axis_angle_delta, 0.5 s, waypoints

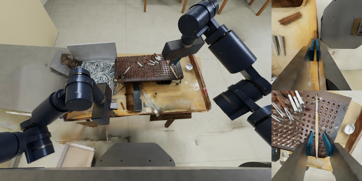R 617 -195 114, 18 6 -98, 29 -96 -1, 22. L 376 115 15, -3 -17 -98, -100 -1 3, 4. Base. Head 0 60. Camera 156 1 629, 50 0 -87, 0 -100 0

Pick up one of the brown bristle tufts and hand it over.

right position: 0.1 0.1 2.2; rotation: 0.26 -0.89 0.36 0.4; gripper: 2.2
left position: 0.1 0.0 -0.1; rotation: -0.61 -0.74 -0.28 0.2; gripper: 0.0
base: 0.0 0.0 0.0
